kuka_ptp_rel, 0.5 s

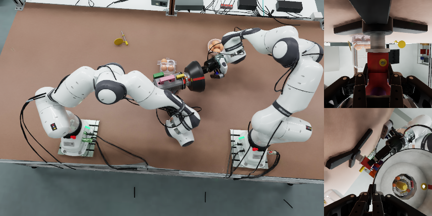R joints -10 42 27 -117 59 99 84, 357 -147 139, -58 81 -5, -49 -30 82, 5. L joints -59 55 -39 -97 86 70 28, 243 -7 96, 90 34 -27, -35 94 1, 37. Camera -302 10 1276, 36 1 -93, 6 -100 1

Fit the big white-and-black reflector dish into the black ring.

R: PTP_REL {A1 1.20, A2 -0.06, A3 0.14, A4 -0.22, A5 1.17, A6 0.76, A7 -0.17}
R: GRIP(0.0)
L: GRIP(0.0)
